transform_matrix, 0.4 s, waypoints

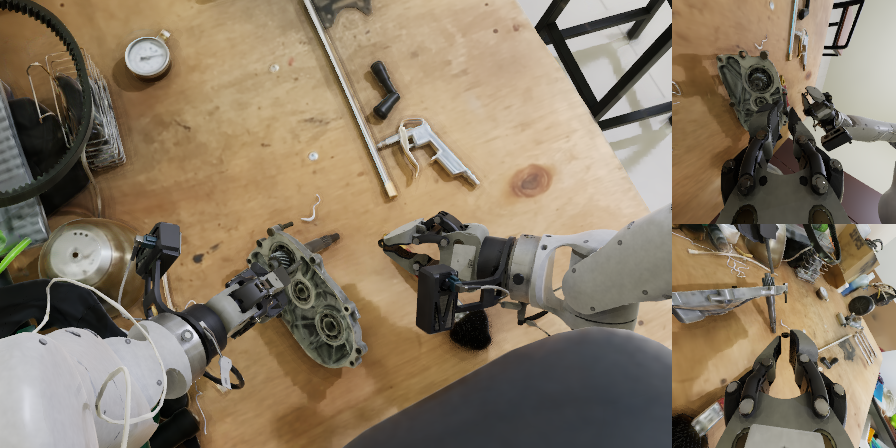R 364 -127 105, 62 71 -33, 74 -39 55, 10. L 374 14 143, 24 -75 -61, 7 -62 78, 7. Camera 194 28 1017, 23 -11 -97, -44 -90 0
right matrix: -0.261 0.736 0.625 0.364 0.590 -0.390 0.707 -0.127 0.764 0.553 -0.333 0.105; gripper: 0.010
left matrix: 0.967 0.069 0.244 0.374 0.233 -0.616 -0.752 0.014 0.099 0.785 -0.612 0.143; gripper: 0.007

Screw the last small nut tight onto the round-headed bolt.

right matrix: -0.313 0.703 0.638 0.365 0.558 -0.407 0.723 -0.114 0.768 0.583 -0.265 0.092; gripper: 0.000
left matrix: 0.969 0.064 0.240 0.373 0.229 -0.610 -0.759 0.012 0.098 0.790 -0.606 0.141; gripper: 0.000
